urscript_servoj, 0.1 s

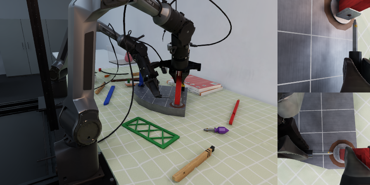R joints 13 99 -75 26 46 -51, 403 -134 141, 34 36 -87, 72 -70 0, 20. L joints -34 119 -84 -52 43 35, 345 -69 69, 6 -67 -74, -61 -61 51, 13. Camera -46 -676 337, 42 84 -34, 89 -45 0
servoj([0.2219, 1.7223, -1.3144, 0.4621, 0.7969, -0.8865]) # right
rq_move(205) # right
servoj([-0.5968, 2.0820, -1.4701, -0.8999, 0.7529, 0.6154]) # left
rq_move(221) # left

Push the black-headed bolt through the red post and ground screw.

rq_move(255) # right
servoj([-0.6032, 2.1089, -1.4865, -0.8828, 0.7458, 0.5979]) # left
rq_move(255) # left
